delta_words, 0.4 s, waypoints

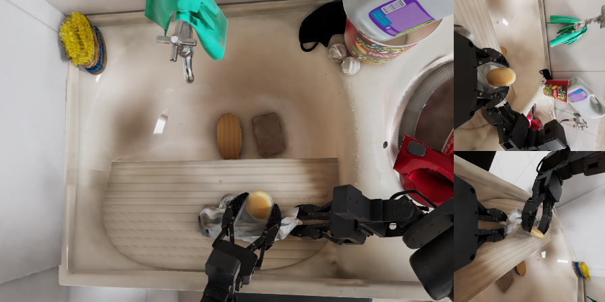R -10 867 -64, -84 53 -8, 11 32 94, 14. L -69 813 -24, 33 50 80, 93 -4 -36, 54. Camera 850, -16 98 10, 99 16 0

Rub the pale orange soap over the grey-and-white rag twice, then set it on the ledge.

R up 1 tipaway 0 close 9 L right 0 close 41
